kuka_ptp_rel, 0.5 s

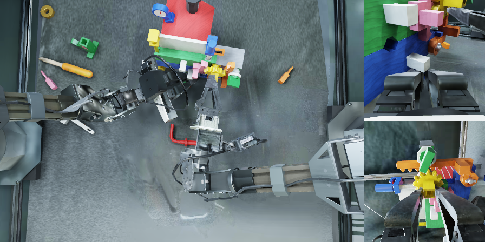R joints 11 38 4 -76 106 -134, 131 -62 160, 98 -18 2, 2 2 -100, 15. L joints 14 27 40 -9 -54 4, 157 -24 73, 35 -91 -23, -93 -36 0, 0. Camera 2 -2 719, 8 1 -100, -1 -100 -1

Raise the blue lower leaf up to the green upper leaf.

R: PTP_REL {A1 -0.48, A2 -0.32, A3 0.57, A4 -0.28, A5 -0.40, A6 0.16}
R: GRIP(0.0)
